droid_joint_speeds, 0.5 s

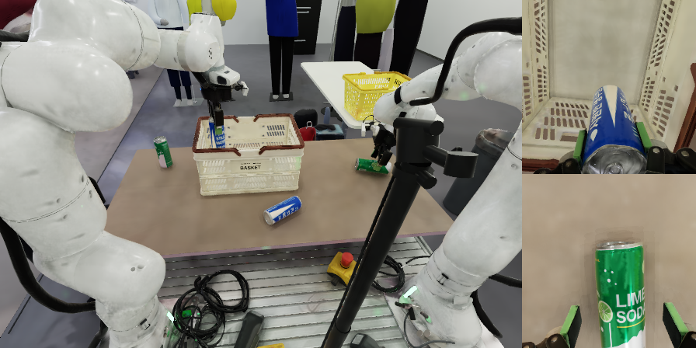R joints 30 2 -36 -138 18 140 -89, 499 -435 41, 5 16 -99, 95 -32 0, 88. L joints -24 -2 2 -110 1 108 53, 511 203 233, -1 0 -100, -97 -25 1, 54. Camera -304 133 674, 77 -9 -63, -10 -99 1

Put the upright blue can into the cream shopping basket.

[0.00, 0.10, 0.03, 0.00, 0.14, 0.07, -0.09, 0.46, 0.00, 0.15, 0.03, -0.34, 0.00, 0.49, 0.02, 0.84]
